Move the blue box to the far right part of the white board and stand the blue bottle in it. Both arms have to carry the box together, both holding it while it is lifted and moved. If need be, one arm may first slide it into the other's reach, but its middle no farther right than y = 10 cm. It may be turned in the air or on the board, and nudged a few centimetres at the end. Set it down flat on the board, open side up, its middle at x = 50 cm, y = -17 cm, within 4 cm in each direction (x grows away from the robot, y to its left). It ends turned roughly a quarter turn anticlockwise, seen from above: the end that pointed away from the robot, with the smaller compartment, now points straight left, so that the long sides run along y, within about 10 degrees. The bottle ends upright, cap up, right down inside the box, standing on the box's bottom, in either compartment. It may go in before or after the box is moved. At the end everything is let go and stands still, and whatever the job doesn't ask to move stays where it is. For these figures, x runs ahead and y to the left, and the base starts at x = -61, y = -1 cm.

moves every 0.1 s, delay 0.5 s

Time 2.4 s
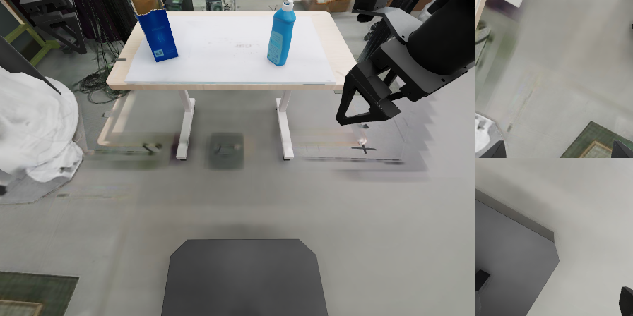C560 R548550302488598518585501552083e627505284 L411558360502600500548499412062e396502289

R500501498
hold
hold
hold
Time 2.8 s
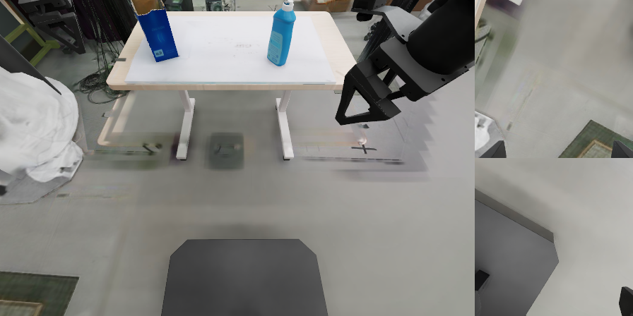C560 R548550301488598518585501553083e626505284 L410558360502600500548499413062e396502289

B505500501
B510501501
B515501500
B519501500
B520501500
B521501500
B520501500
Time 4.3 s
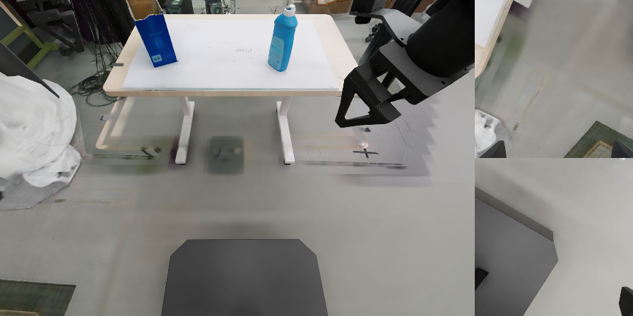C560 R547554300489598517585500553083e626508283 L410561360501600500548500412062e396504288

B521502500
B521502500
B521501499
B520501499
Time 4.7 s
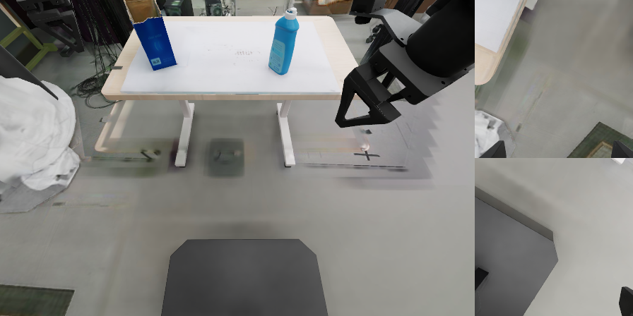C560 R546551299489598517585500553083e624505283 L408558359501600500548500412062e394501288

B520501500
B520502500
B520502500
B520502500
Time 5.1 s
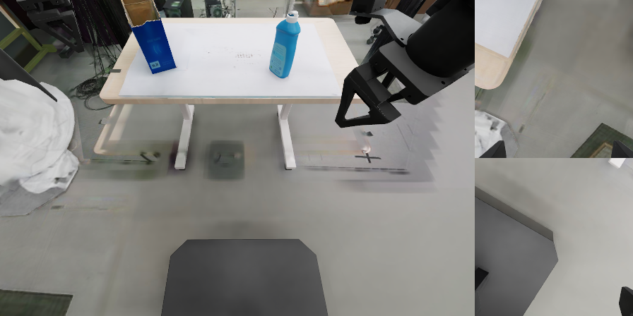C560 R545553300489598517585500553083e623507284 L407560360501600500548500412062e394503288

B520502500
B520502500
B520502500
B520502500
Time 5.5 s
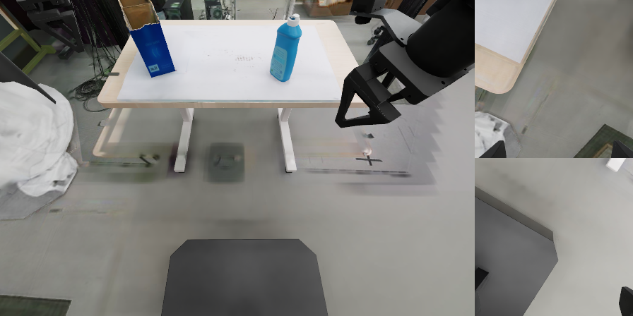C560 R548550300489598517585500553083e626505283 L410558360501600500548500412062e396501288

B520502500
B520502500
B520501500
B520501500
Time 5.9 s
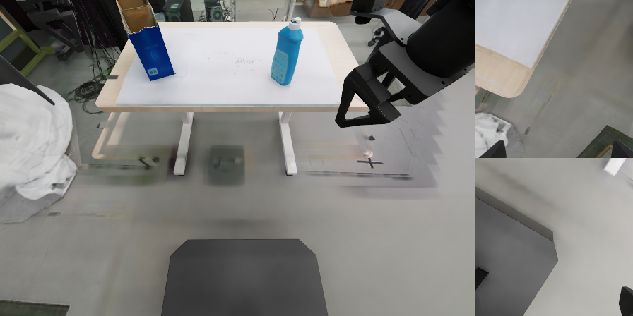C560 R545551299489598518585500552083e623505282 L408558361501600500547500412062e394501289

B520501500
B520502499
B521502500
B521502500
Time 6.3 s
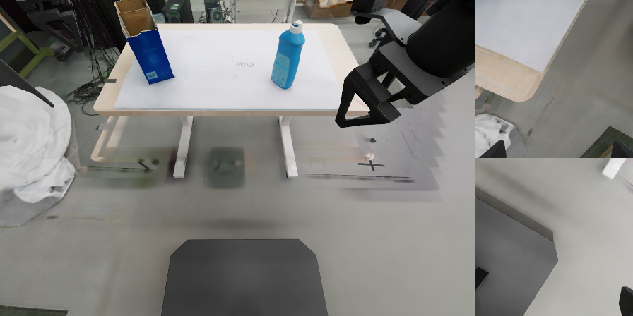C560 R547551301489598518585500553083e625505284 L409558363501600500547500412062e395502291

B521502500
B520502500
B520502500
B520502499
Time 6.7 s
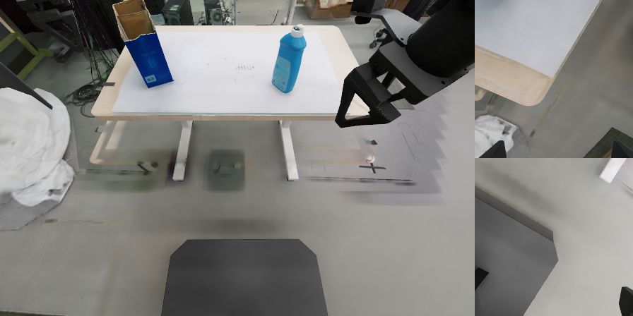C560 R544552300489598517585500553083e622506283 L407559361501600500548500412062e393502289

B520502500
B520502500
B520501500
B520501500
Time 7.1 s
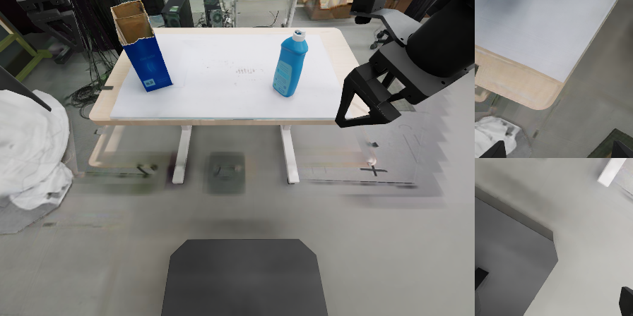C560 R544553298489598517584500554083e622507282 L406561358501600500548500412062e392504286

B520501500
B520502500
B520502500
B520502500
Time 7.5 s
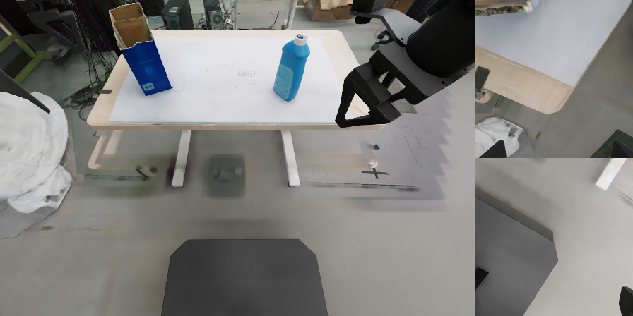C560 R546554300489598517585500553083e624508283 L408561360501600500548500412062e394505289

B520502500
B520502499
B520502500
B521502500
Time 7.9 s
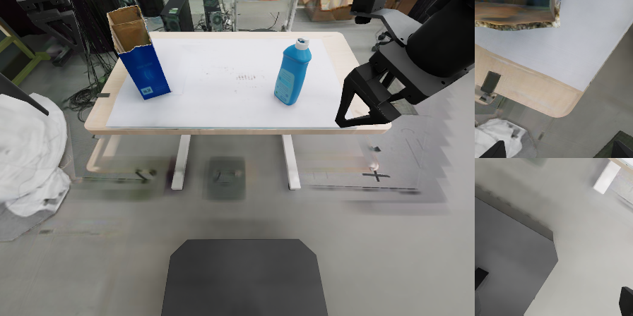C560 R547550300489598518585500553083e625505283 L410558361501600500548500412062e396501289

B521502500
B521501500
B520501500
B520501500
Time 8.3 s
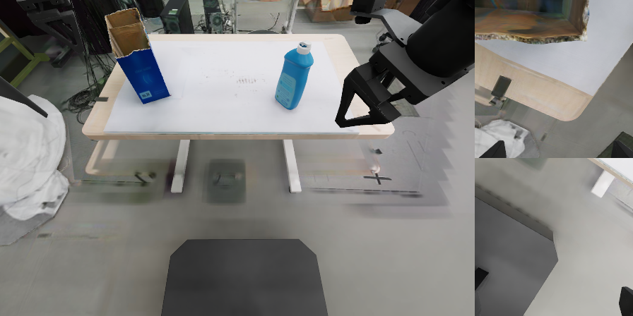C560 R548551301489598518585500553083e626505284 L411558362501600500547500412062e396501290

B520502499
B520502500
B520502500
B520502500
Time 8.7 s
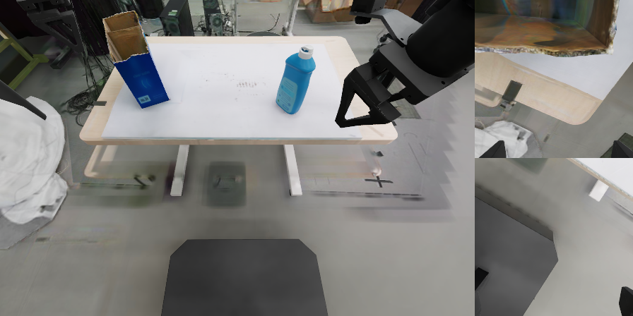C560 R545551298489598517584500554083e623505282 L407558358501600500548500412062e394502286

B520502500
B520502500
B520502500
B520502499
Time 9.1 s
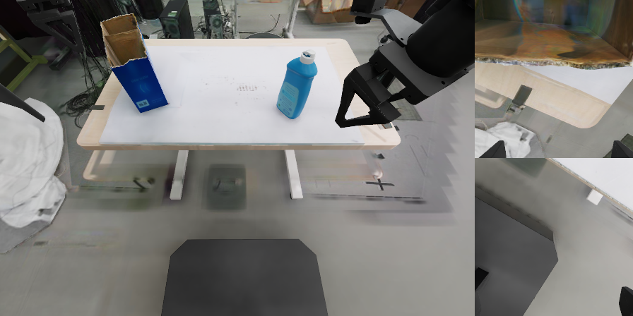C560 R544552301489598517585500553083e622506284 L406559362501600500548500412062e392502290

B520502500
B520501500
B520501500
B521501500
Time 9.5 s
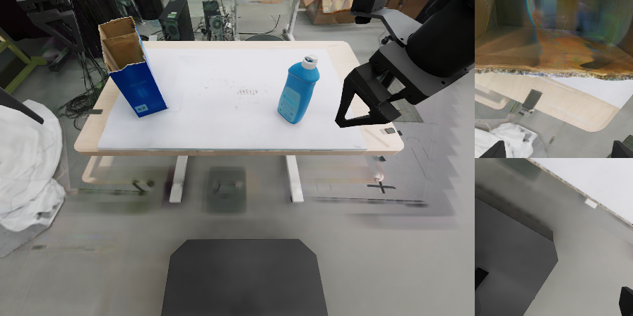C560 R546551302489598517584500554083e624505286 L408558361501600500549500413062e394501289

B521502500
B521502500
B520502499
B520502499
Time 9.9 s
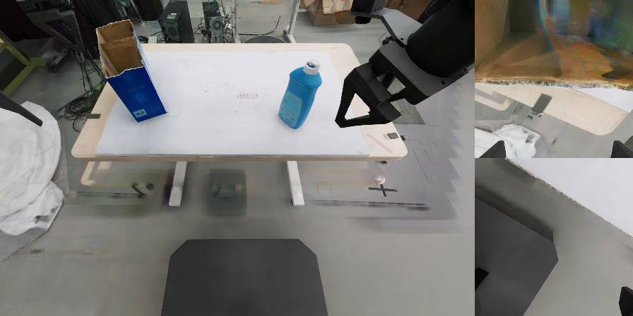C560 R547553298489598517585500553083e625507282 L409560358501600500548500412062e395503287

B520502500
B520502500
B520502500
B520502500
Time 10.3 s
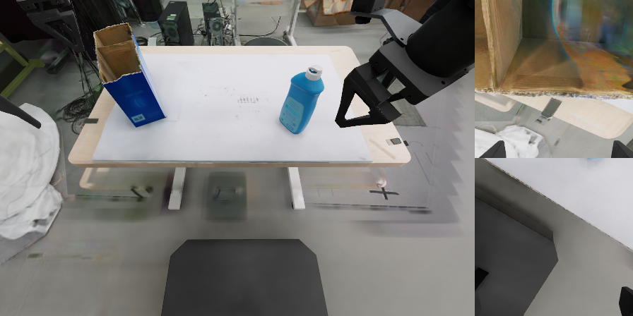C560 R545552300489598517585500553083e623506283 L408559361501600500548500412062e393503289

B520502500
B520501500
B520501500
B520501500
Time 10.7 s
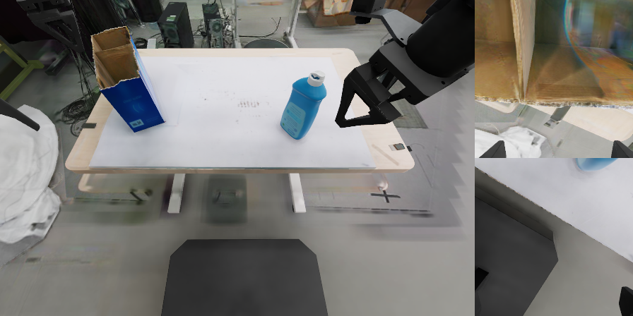C560 R547552301488598517584500555083e626506286 L408560359501600500550500413062e396503287

B520502500
B520502500
B521502499
B521502499
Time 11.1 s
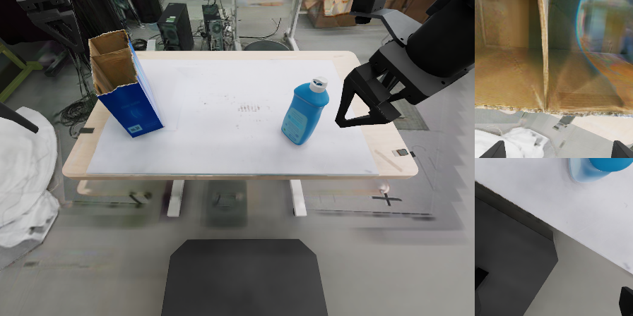C560 R544552304489598517584500554083e622506288 L405559363501600500549500413062e392502291

B521502500
B521502500
B520502500
B520501500
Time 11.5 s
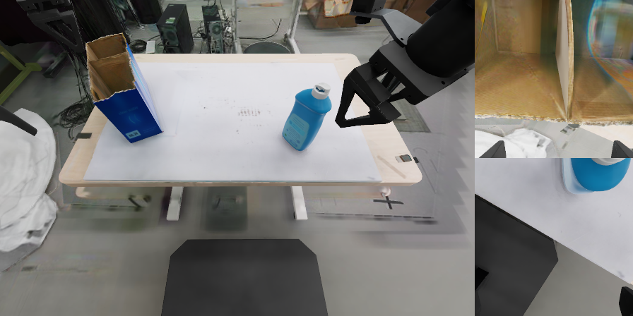C560 R548552303489598517585500553083e626507287 L410560364501600500548500412062e396503292

B520501500
B520501499
B520502500
B520502500
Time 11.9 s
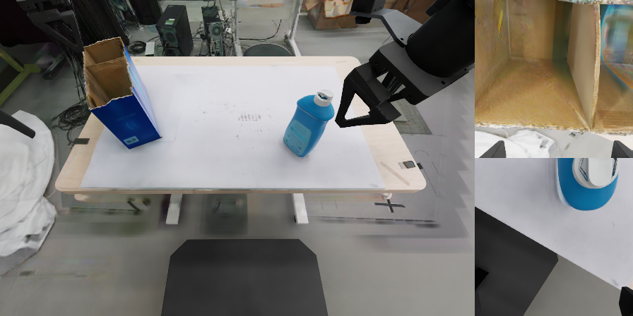C560 R546553301489598517585500553083e624507284 L408560362501600500548500412062e394504290

B520502500
B520502500
B520502499
B520502499
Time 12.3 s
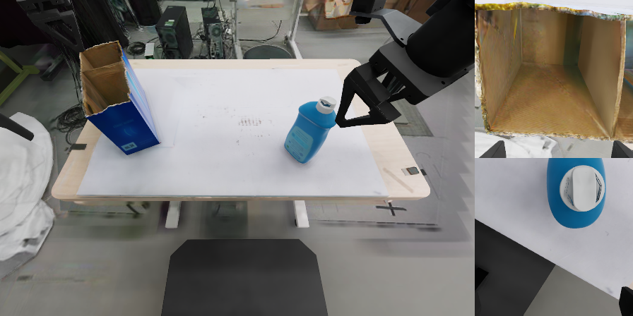C560 R545551299489598517585500553083e623506282 L407559359501600500548500412062e394502288

B520502500
B520502500
B515501500
B511501500
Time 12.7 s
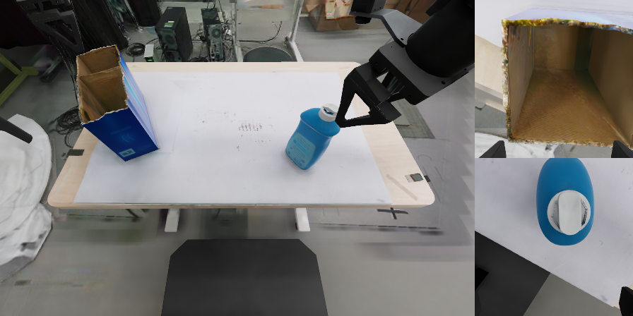C560 R546553299489598517584500554083e624507284 L407560358501600500549500413062e394503286

B506501500
hold
hold
hold
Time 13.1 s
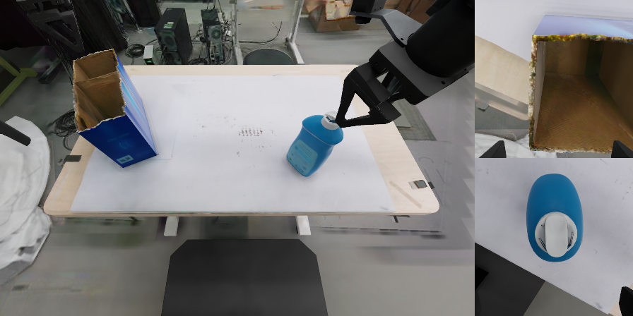C560 R549553304489598517585500553083e627507287 L411560365501600500548500412062e397504293

R497500505500498500500 L499501503500502500500
R494501509 L499502505500504500500
R492507513500499500500 L500510508500504500500
R490512515500497500500e491492508 L500518508499505500500e517499515
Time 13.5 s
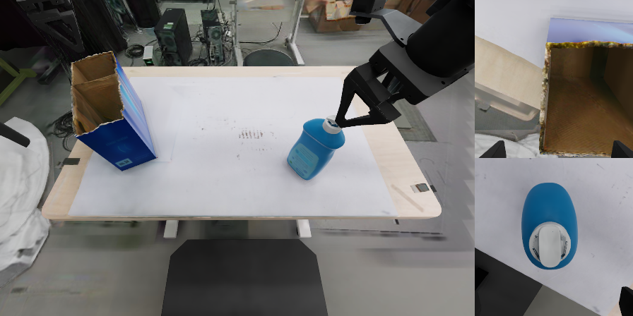C560 R548550302489598517585500553083e626504285 L410557362501600500548500412062e397500290

R494519510e494492505 L500528505e514501513
R501519505 L495532501498499503500
R500519503499501500488 L498530499499499500489
R499521502499501500488 L500534497498499499489
R500521500498501500483e496499504 L499529498499499500483e503509504
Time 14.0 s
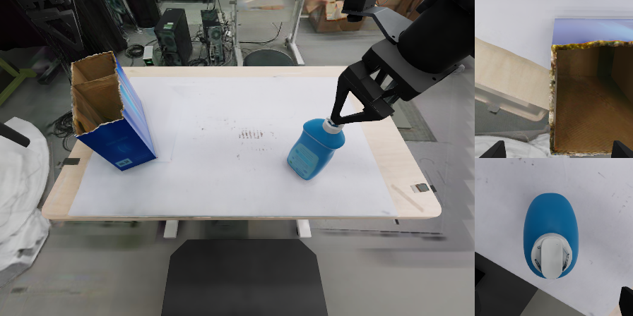C560 R546551304487598518582500557083e625504286 L411558364502600501541501409062e399500292

R500518500498500499489e495494503 L500522499499499499488e503505504
R502509501499500498491 L497516497498500502491
R499504504 L501510500
R499503504501501500460 L502509499499500500463
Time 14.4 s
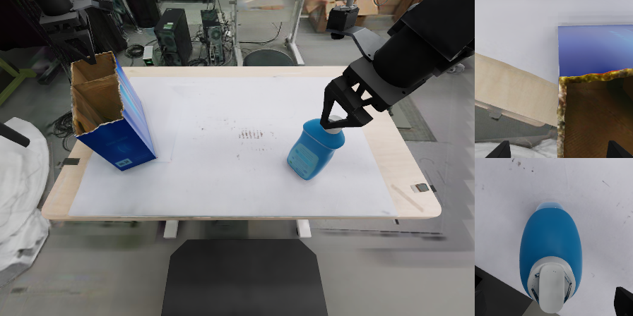C560 R545557306488598518582500558073e624502287 L410568365500600501540501408054e402502296

R499503503501501500460e497497502 L502508498499500500464
R499502503501500500460e497497502 L502507498499500500480
R499502501500500499469 L501507498
R499502501499500499469 L501507498
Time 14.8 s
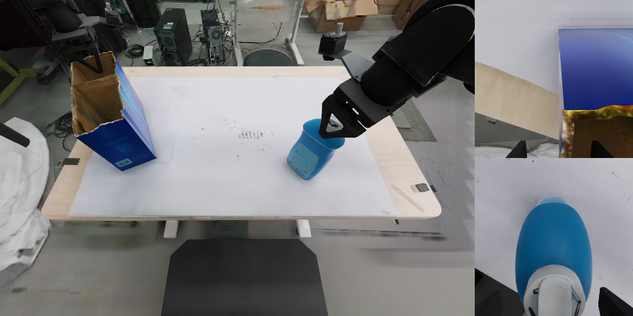C560 R545563305488598515582501558057e623502288 L410574365501600501541501409037e403504296

R499502500499500499469 L500507498
R499496502 L503507498
R499491501 L505507498
R496477503 L512507499499498500497
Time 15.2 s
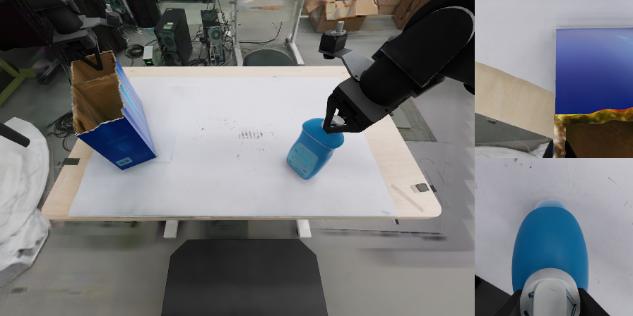C560 R545563306487598517582500557031e623502288 L410575365501600501541501409003e403504296

R492464506 L518506498499497499497
R490466510505499503490e496474495 L517506496
R487467512505499503490e493472497 L521506496498502498497
R487466510 L523506496498500499497
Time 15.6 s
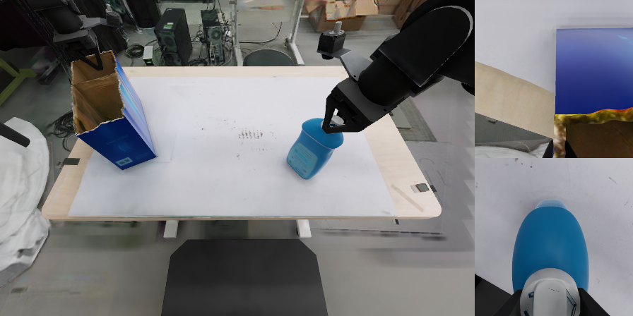C560 R545563306488598516582500557031e622501288 L410575365500600501541501409003e403504296

R482463511 L527506497498500499497
R485469510503500502490 L525507496498502498497e507495504
R483468512503500502490e487473498 L523506496498502499497e508494505
R479468511e482470500 L525505496498501500497
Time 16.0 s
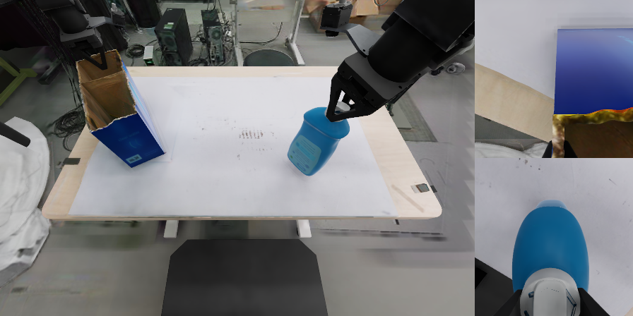C560 R543554306488598515582501558031e621494288 L413575366500600502546502411004e402504296

R475462517505500501490 L530506496498501499497
R482474513503501502490 L526506495498503499497
R481473510 L526505495498503499497
R477468510501499502490 L525505496498501499497
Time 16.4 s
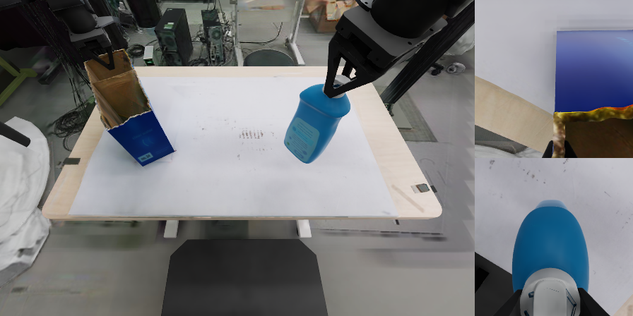C560 R538544308489598514581501559031e616486289 L417575366500600502550501414004e403503296

R471461513503498503490e477474499 L528505496498501499497
R478469511503500503490e484478496 L525505496
R481471513503501502490 L526505495498502499497
R476474512 L526505495498500499497e509495505
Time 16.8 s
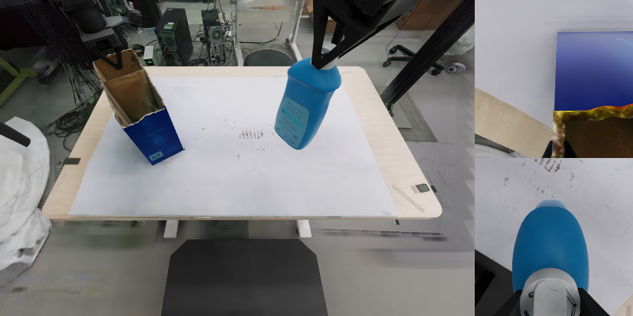C560 R531535312490598515581500558031e608477290 L422575366499600502553502415004e404502297

R471470513 L530505495499501498497e510495506
R477474510 L525505495
R475477512502500503490 L527505494498502499497
R470481512501499502490 L527504495498499500497
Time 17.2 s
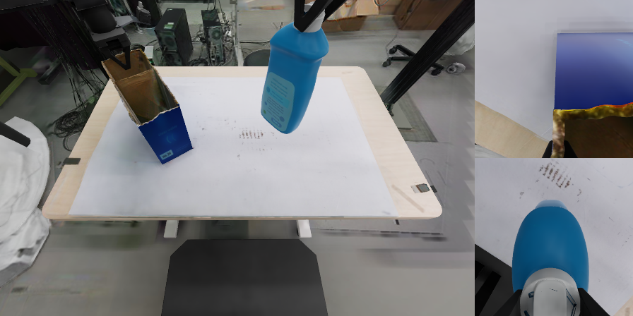C560 R523525315488598516580500560031e601470291 L428575367499600501556502417004e406502298

R462480514502498502490 L532504494498500499497
R475483510502499502490 L529504494498502499497
R477486512502500503490e480491500 L525505494498502499497
R472488515502500503490e474492502 L523504495498499499497
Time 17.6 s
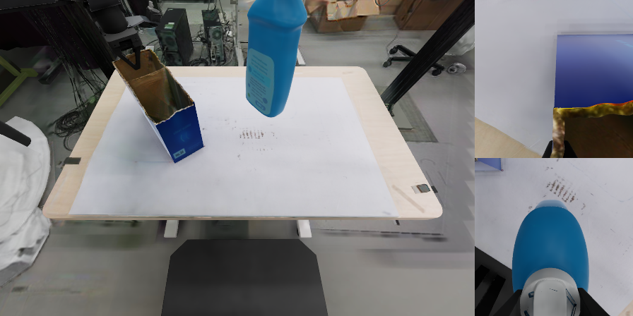C560 R514518319489598515580499560031e592466293 L434575367500600502559502419004e408500299

R464490516 L527504494498499499497
R464494514501499501490 L527504494
R470495515 L522504493498502499497
R500500500500500500490 L500500500500500500497 B500500500
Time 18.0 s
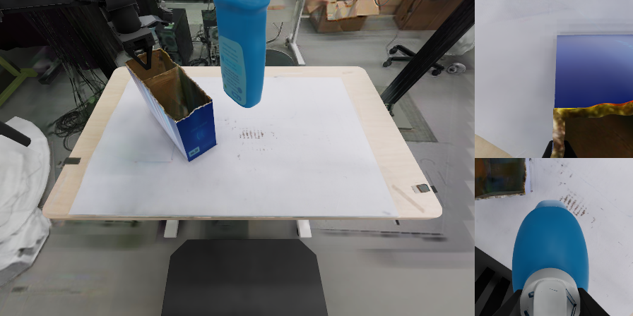C560 R503515323489598514578500562031e581463296 L442575367500600502562502421004e410500301

R500500500 L500500500500500500497
L498499501
R498499502
R498498502
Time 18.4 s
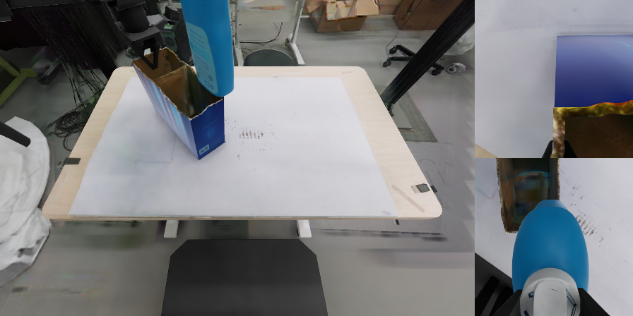C560 R490513327487598515577500564031e571462297 L445575367499600501565502424004e412499302

R498498502
R499498502
hold
hold
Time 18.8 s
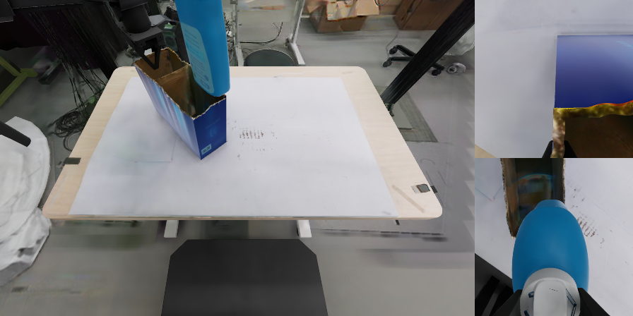C560 R490514327489598515577499564031e568461297 L446575367499600501565502424004e412499302

hold
hold
R496500501 L499500500
R491499502 L499500499501500499497
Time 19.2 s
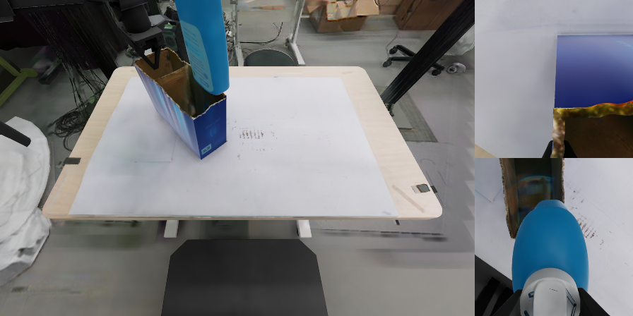C560 R489513328488598516577499564031e568461297 L446575367499600501565502424004e412499302

R480498506499499501490 L498501498501500497497
R475498508500498501490 L496501496501500496497
R482498508 L496502496501500497497
R486497506 L497502496
R487497507500500502490 L500502496500501498497
R486498506 L500502497
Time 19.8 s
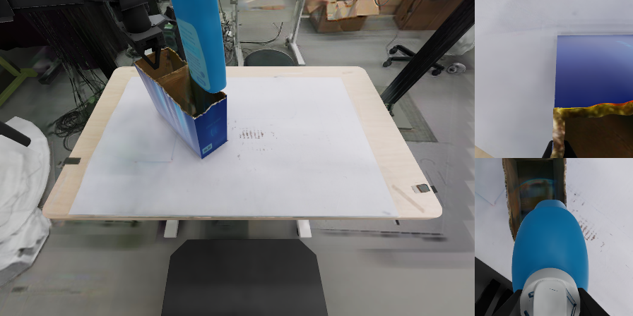C560 R487513329488598516577499564031e566462297 L447575367500600502566502425004e412500302

R488500504 L500502497500501498497
R490498503 L500501497
R492498502 L500501497
R493498502 L501501497
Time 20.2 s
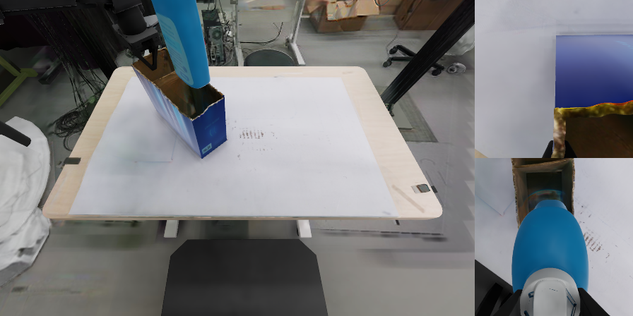C560 R480512331487598516576500566031e559462298 L445575367503600504566501425004e410500300

R493498503 L501501497
R492499503500499501490 L501501497500501498497
R494500502 L501502498
R497500500e497497497 L501502499
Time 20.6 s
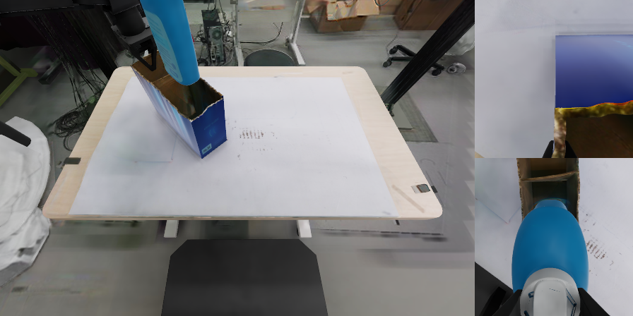C560 R475512333486598516575500566031e555463299 L445576366504600504566500425003e409500300

R499499500e498495496 L501502499
L501502499
R501497499
R500496498
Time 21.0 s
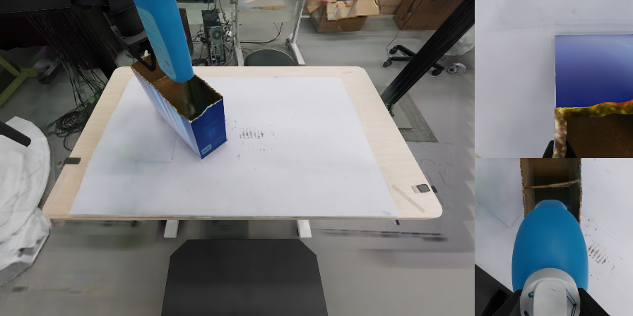C560 R473512334485598516575500566031e552463299 L445575366505600504566500425003e408500299

R500496499
R500497500
hold
hold
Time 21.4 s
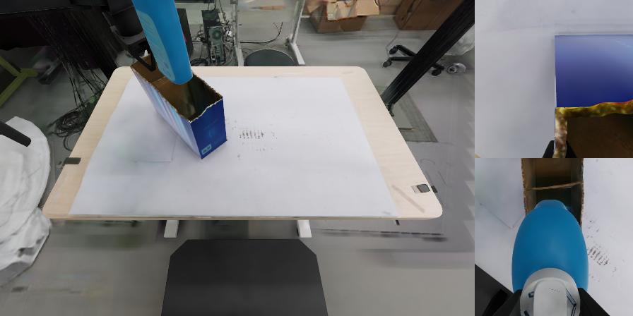C560 R472513334485598515574501567031e552463299 L445575366506600504566499425003e408500299

hold
hold
hold
hold
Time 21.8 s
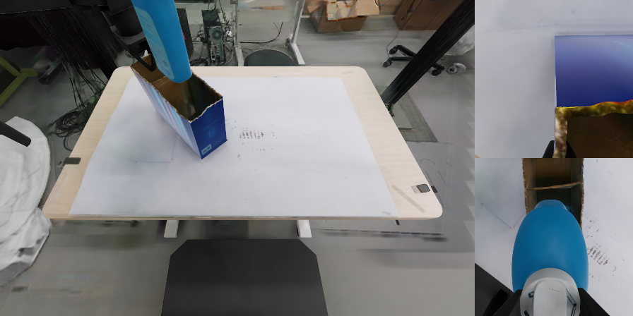C560 R472512334485598515575501567031e552462298 L445575366506600504566499425003e408500299

R501505501
R502510502500499500490
R502525500
R502539499
R503535495497498498490
R504537495496498498490
R503537497
R503538497
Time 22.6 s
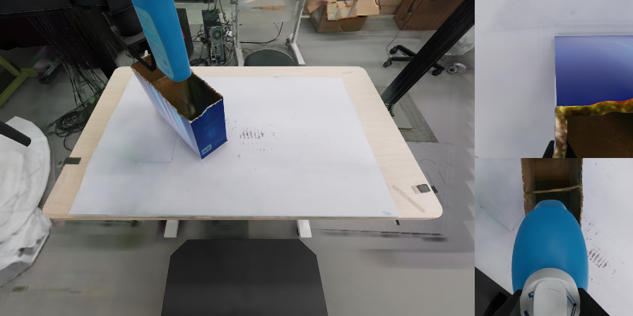C560 R472512335484597517575501566031e551463299 L445575366506600504566499425003e408500299

R504544496498499498490e504531518
R504544497e504532518
R501542492497498500490
R502540492498497500490
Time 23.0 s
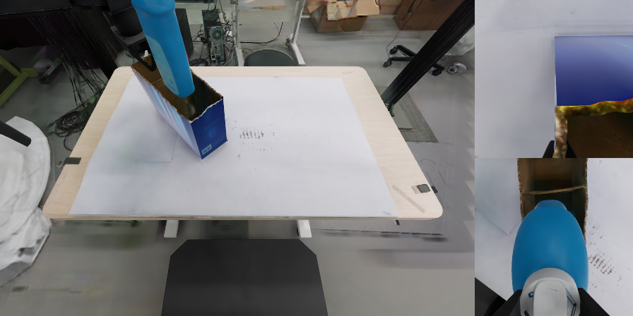C560 R471523335484597516575501566031e551468302 L445575366506600505566499425003e408500299

R503540496
R504534496
R504536494
R502534496
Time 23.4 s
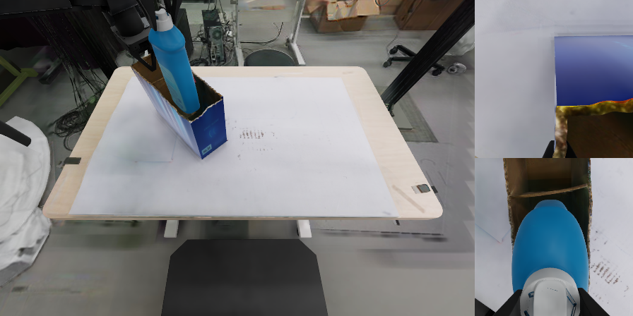C560 R471537336485598516576501565031e551477307 L445575366506600505566499425003e408500299

R502532495
R503531494
R502522493e502522507
R501516493e502518505
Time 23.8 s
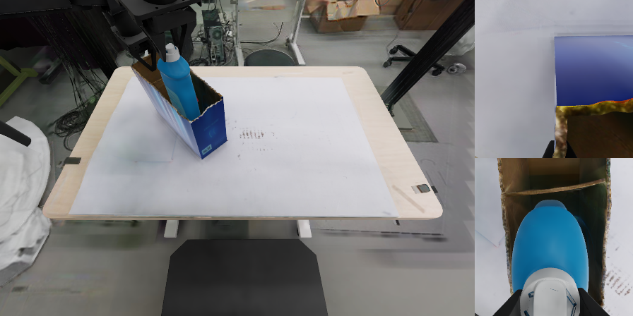C560 R471549336484598515575502566031e551484310 L445575366506600504566499425003e408500299

R499511491498498500523
R499505491498498500523
R499504492499498500520
R498503492
